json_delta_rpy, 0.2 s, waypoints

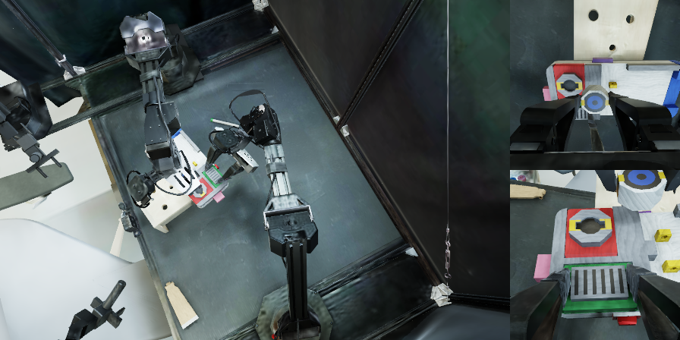R -27 -16 174, -85 -25 -46, -28 96 -1, 43. L -92 0 215, 1 4 -100, -28 96 3, 32. Camera -40 -298 1037, 13 27 -95, 90 -44 0

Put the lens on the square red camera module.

{"right": {"position": {"x": 1.9, "y": 0.3, "z": -0.8}, "rotation": {"roll": 0.0, "pitch": -0.2, "yaw": -0.3}, "grip": 0.00}, "left": {"position": {"x": 1.4, "y": -18.2, "z": 2.5}, "rotation": {"roll": -1.0, "pitch": 0.5, "yaw": -1.0}, "grip": 0.00}}
